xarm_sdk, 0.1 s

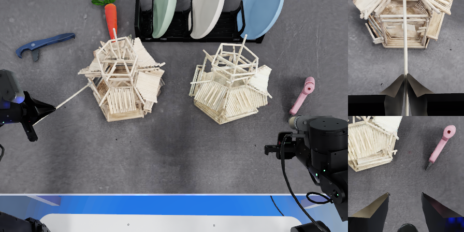R 237 -275 171, 65 1 -76, 1 -100 0, 39. L 326 313 113, 37 -63 -68, -86 -52 1, 3. Camera -3 10 848, 39 -2 -92, 0 -100 2
right.set_servo_cartesian([237.3, -275.3, 170.8, -179.9, -40.2, 0.5])
right.set_gripper_position(362)
left.set_servo_cartesian([326.2, 313.0, 112.8, 179.1, -46.9, -58.3])
left.set_gripper_position(28)

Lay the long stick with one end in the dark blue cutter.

right.set_servo_cartesian([237.4, -275.4, 170.6, -179.9, -40.2, 0.5])
right.set_gripper_position(374)
left.set_servo_cartesian([340.8, 291.0, 98.0, 178.9, -46.8, -57.9])
left.set_gripper_position(0)
